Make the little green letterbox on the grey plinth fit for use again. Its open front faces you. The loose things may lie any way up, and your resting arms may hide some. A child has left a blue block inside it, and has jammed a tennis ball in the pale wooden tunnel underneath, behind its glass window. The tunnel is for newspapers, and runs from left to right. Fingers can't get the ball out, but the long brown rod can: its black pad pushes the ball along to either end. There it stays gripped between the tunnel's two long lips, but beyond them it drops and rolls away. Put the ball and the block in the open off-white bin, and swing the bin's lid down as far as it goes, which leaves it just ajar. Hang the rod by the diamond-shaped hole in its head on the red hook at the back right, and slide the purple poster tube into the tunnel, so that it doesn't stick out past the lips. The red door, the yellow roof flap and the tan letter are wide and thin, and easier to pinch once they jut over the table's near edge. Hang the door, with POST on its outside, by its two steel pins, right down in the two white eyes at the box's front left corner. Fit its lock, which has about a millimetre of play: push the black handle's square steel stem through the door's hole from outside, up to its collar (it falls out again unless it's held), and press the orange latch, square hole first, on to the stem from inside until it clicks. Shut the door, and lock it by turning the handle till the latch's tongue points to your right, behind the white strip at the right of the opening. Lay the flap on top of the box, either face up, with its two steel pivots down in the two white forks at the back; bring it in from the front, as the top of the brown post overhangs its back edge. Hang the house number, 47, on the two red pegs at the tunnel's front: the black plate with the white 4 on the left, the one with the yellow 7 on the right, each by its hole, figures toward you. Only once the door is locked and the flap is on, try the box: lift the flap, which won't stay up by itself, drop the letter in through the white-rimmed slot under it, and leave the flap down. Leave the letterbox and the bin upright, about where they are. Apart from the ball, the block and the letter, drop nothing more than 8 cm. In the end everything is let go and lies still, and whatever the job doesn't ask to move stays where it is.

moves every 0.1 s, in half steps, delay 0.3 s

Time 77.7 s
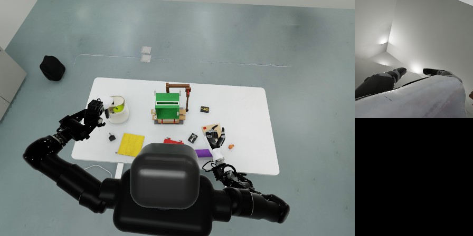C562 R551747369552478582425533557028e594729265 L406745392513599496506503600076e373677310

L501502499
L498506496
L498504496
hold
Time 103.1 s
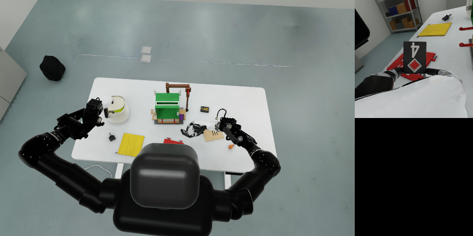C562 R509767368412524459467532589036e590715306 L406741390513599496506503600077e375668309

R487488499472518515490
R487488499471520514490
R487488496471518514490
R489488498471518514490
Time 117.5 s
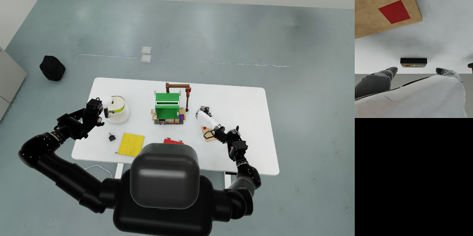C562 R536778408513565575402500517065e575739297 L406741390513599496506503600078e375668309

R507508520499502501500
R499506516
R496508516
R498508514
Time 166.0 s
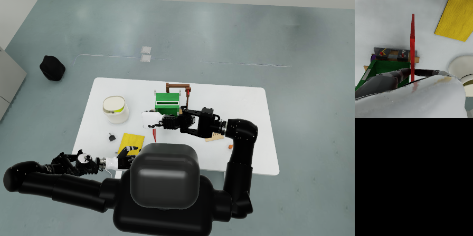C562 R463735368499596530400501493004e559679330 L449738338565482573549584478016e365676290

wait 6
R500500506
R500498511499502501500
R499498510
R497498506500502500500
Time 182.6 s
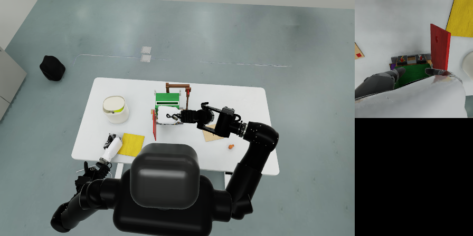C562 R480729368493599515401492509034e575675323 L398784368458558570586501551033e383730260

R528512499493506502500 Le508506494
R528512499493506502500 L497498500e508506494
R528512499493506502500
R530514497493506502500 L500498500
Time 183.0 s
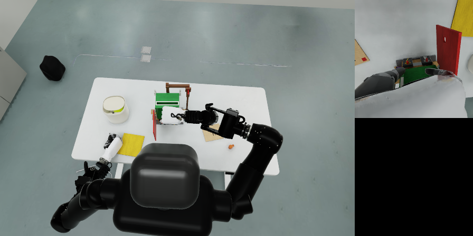C562 R485731368493599512401491513034e579676321 L398783369458558570586501551033e383730259

R524512498494504500500
R524512498494506500500
R524512498496506502500 L499498501
R528514499496506502500 L500498500
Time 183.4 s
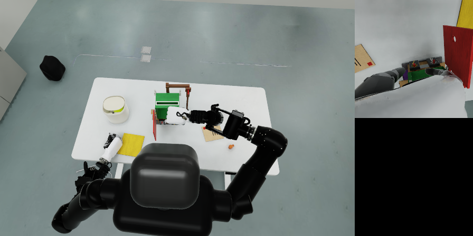C562 R491733367492599507402491517034e583677318 L398783368458558570586501551033e384731259

R528514499494508500500 L500496500
R528516499494508500500
R527516497493506502500
R528516499493508502500 L500498500
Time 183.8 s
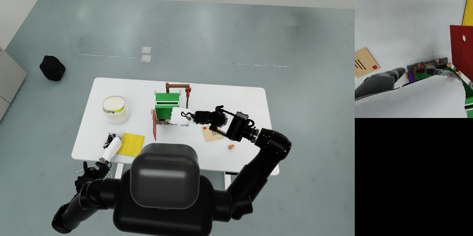C562 R496735367491600504403491522034e586678316 L398783369458558570586501551033e384731259

R523512499496506502500
R523512499497506500500
R525514499494506500500 L500498500
R527516497494508500500
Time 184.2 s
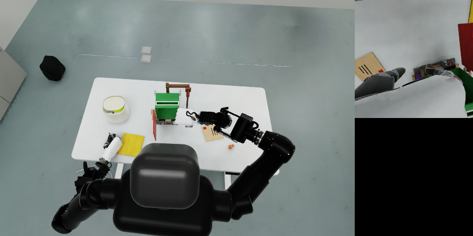C562 R501737366490600501404491526034e589679313 L398782368458558570586501551033e384731259

R528516499494508500500 L499498501e508506494
R528516496494508500500 L497498500e508506494
R528514496494508503500 L506500497
R527514497494508503500
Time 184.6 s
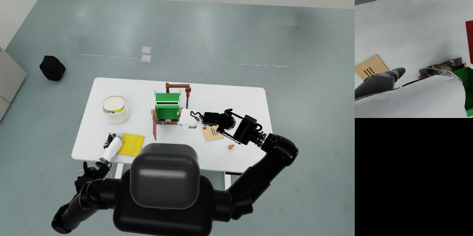C562 R506740366490599498405491531034e591680311 L397782369458558570586501551033e384731258

R523514499494506500500
R522514496494506500500
R527514497496508502500 L497498500
R528516499496508502500 L499496501
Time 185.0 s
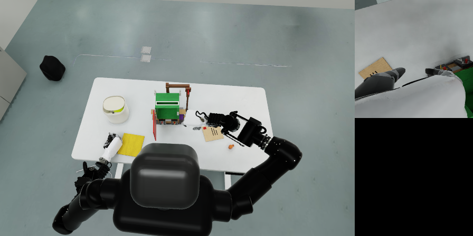C562 R511742365489599495407491536034e594681308 L398782368458558570586501551033e385731258

R527516497496508502500
R528516496494508500500
R528516496494508500500 L500498500
R528516496496508502500 L500496500
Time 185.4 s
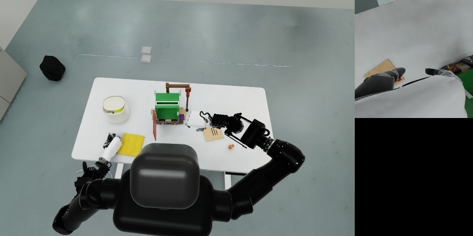C562 R516745365487599492409492540034e596681305 L398782368458558570586501551033e385731258

R521512498496506502500
R521512498496506502500
R527514497496508502500
R530518497494510500500
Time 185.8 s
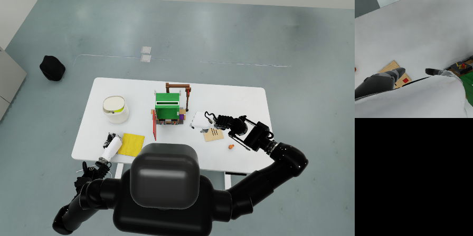C562 R521747364486599490411492545034e598682302 L398781368458558570586501551033e385731258

R528516496494508500500 L500498500
R528516496496508502500
R530516497496510502500 L499498501
R530516497494510500500 L499498501
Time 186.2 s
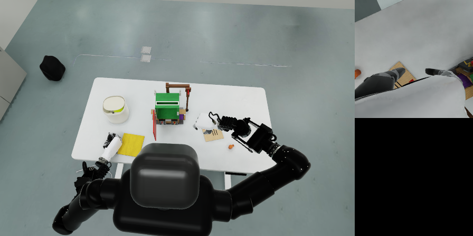C562 R525750363485598488414493550034e600682299 L398781368458558570586501551033e385731258

R523512499497508500500
R521514498497506500500 L500498500
R525516496496508502500
R528516496496510502500 L500498500
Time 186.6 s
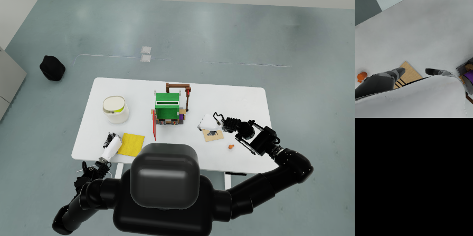C562 R531752363483598486417494555034e601683296 L398781369458558570586501551033e385731258

R530516497496510502500
R530516497496510502500 Le508506494
R531516496496510502500 L499498499e508506494
R529516494496508502500 L506500497
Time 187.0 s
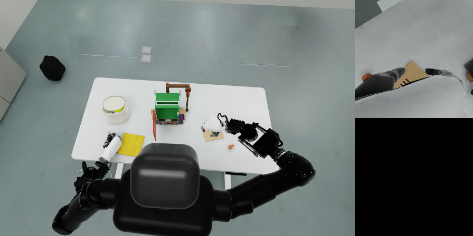C562 R535755362481597485420494559034e603683294 L398780369458558570586501551033e385731257

R522514496497506500500
R522514496497508500500
R527514497496510502500
R530516497496510502500
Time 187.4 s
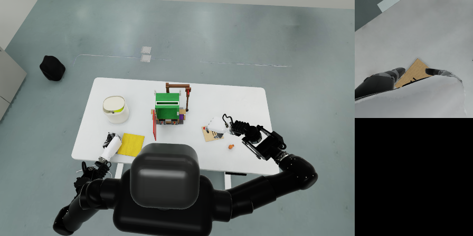C562 R541757361479596483423495564034e604683291 L398780368458558570586501551033e385732257

R528516496497510500500
R528516493496510502500 L500498500
R529516494496510502500
R531516496497510500500
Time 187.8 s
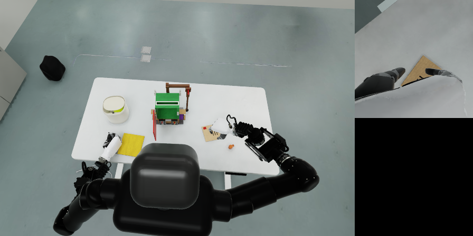C562 R546760361477596483427495569034e604683289 L398780368458558570586501551033e386732257

R520512496497506500500
R521512498497506500500 L500498500
R525514496497508500500
R529516494496510502500
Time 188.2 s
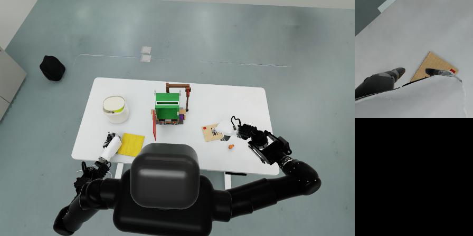C562 R551762360475595482432496573034e605684286 L398780368458558570586501551033e386732257

R529516494496510502500 L499498501
R529518494497510500500
R528516493497510500500 L500496500
R520512496497508500500
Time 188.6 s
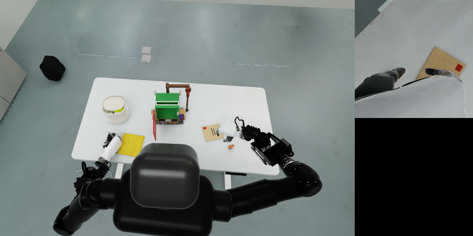C562 R555764360473595482436497576034e606684285 L398780368458558570586501551033e386732257

R521512498497508500500
R524514498497508500500
R527514495499508499500
R524512495499508501500 L497498500
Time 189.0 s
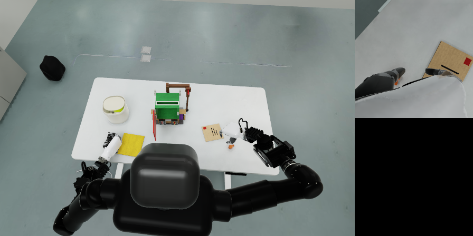C562 R560767359472594481440498580034e606684283 L398779368458558570586501551033e386732257

R524512495499508501500
R521512495497508500500
R518512495497506500500 L500498500
R518512498499506499500
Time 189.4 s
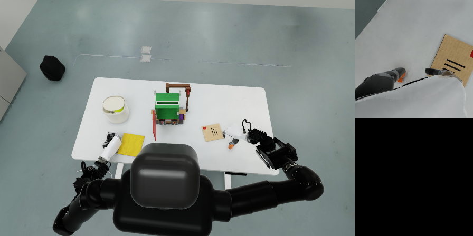C562 R564769358470594482444498583034e606684282 L398779368458558570586501551033e385731256

R517510496
R514508497499506499500
R514508497
R511508497499504501500 L500498500
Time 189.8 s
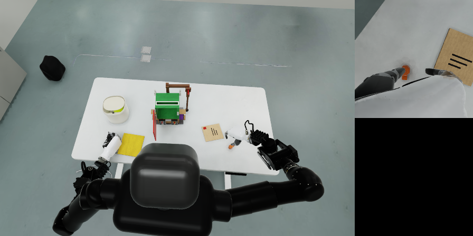C562 R567770357469594482447499585035e606684281 L398779368458558570586501551033e385731256

R511508497
R511508497499504499500 Le508506497
R511506497 Le508506497
R508506497 L507502498
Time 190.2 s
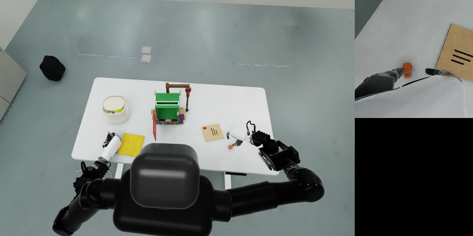C562 R569771357468593483450499587035e606684281 L398779368458558570586501551033e385731256

R507508495499504501500 L503500500
R508510497 L500498500
R511510497
R508510497499502499500 L500498500
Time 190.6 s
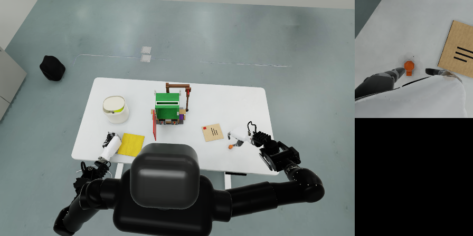C562 R571772357468593483451499587035e606684281 L398779368458558570586501551033e386732256

R506510497
R507510498499504499500
R506508497
R503506497
